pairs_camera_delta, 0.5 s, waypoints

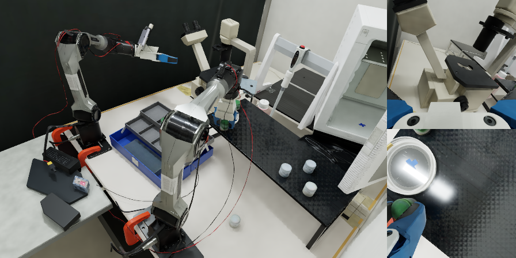R 117 -22 1039, 5 43 90, 95 25 -17, 30. L -82 -323 1290, 96 5 28, 26 29 -92, 59. Camera 849, 7 -74 -67

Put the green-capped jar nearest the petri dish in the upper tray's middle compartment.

R: position x=-9 y=-16 z=-18 rotation rx=+2.5 ry=+0.6 rz=-1.4 grip=-30 | L: position x=+0 y=+0 z=+0 rotation rx=+0.1 ry=+0.2 rz=+0.1 grip=+1
